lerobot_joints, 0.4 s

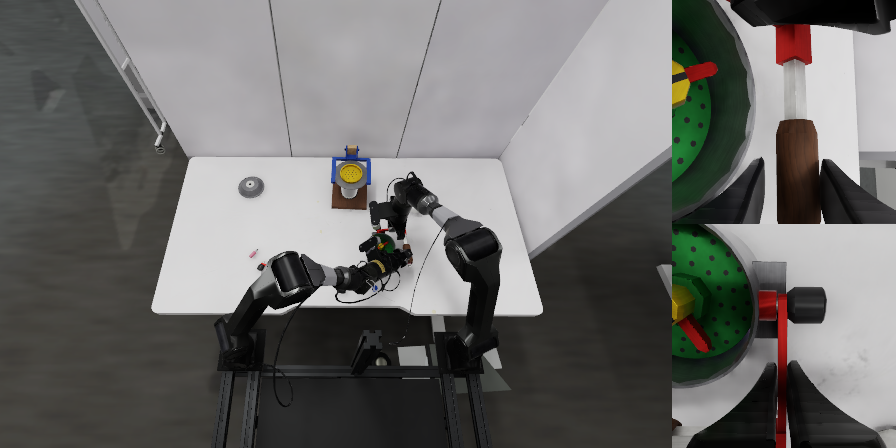R joints 25 119 -86 1 62 -72, 362 -130 69, -2 6 -100, 100 9 -1, 5. L joints -66 123 -63 -26 -29 -55, 267 -161 72, 54 -70 -47, 4 -54 84, 30. Camera -151 46 1043, 47 0 -88, 2 -100 1
{"right_j1.pos": 25.1, "right_j2.pos": 119.0, "right_j3.pos": -85.6, "right_j4.pos": 1.5, "right_j5.pos": 61.7, "right_j6.pos": -72.2, "right_grip.pos": 5, "left_j1.pos": -66.3, "left_j2.pos": 122.6, "left_j3.pos": -63.3, "left_j4.pos": -25.8, "left_j5.pos": -29.4, "left_j6.pos": -54.7, "left_grip.pos": 31}

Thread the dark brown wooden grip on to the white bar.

{"right_j1.pos": 25.1, "right_j2.pos": 119.0, "right_j3.pos": -85.6, "right_j4.pos": 1.5, "right_j5.pos": 61.7, "right_j6.pos": -72.4, "right_grip.pos": 0, "left_j1.pos": -66.7, "left_j2.pos": 121.4, "left_j3.pos": -62.3, "left_j4.pos": -25.3, "left_j5.pos": -29.1, "left_j6.pos": -55.6, "left_grip.pos": 29}
